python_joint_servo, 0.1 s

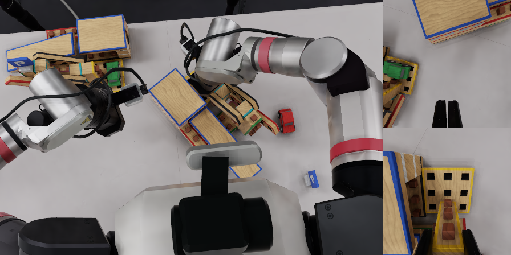R joints -90 -30 100 -69 96 -54 120, 372 -63 107, 1 0 -100, 57 -82 1, 31. L joints -41 63 -45 -115 -120 -65 -70, 301 188 174, 9 -25 -96, -95 -31 -1, 0. Camera 82 21 1224, 15 -2 -99, -10 -100 0
right.servo_j([-1.563, -0.529, 1.737, -1.210, 1.668, -0.938, 2.097])
right.gripper.move(0.031)
left.servo_j([-0.710, 1.102, -0.786, -2.002, -2.086, -1.142, -1.229])
left.gripper.move(0.000)

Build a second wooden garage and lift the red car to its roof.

right.servo_j([-1.563, -0.529, 1.736, -1.206, 1.662, -0.938, 2.090])
right.gripper.move(0.000)
